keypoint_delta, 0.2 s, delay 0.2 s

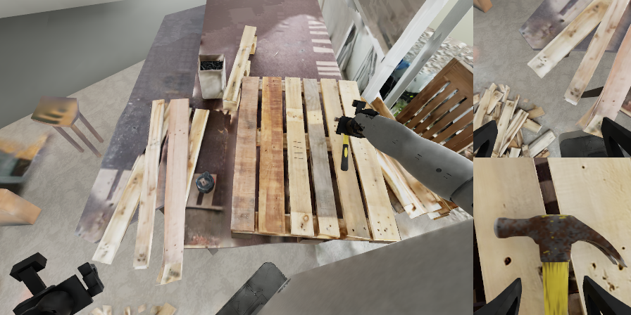R 459 790 591, 15 86 48, 96 -1 -28, 55. L -365 589 21, -31 82 48, 84 0 55, 90. Base. Head -42 60. Camera 913, 0 87 50, 100 0 0

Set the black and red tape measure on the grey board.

R493449502459503500529503487 L500500500496500498503500502 B500500500
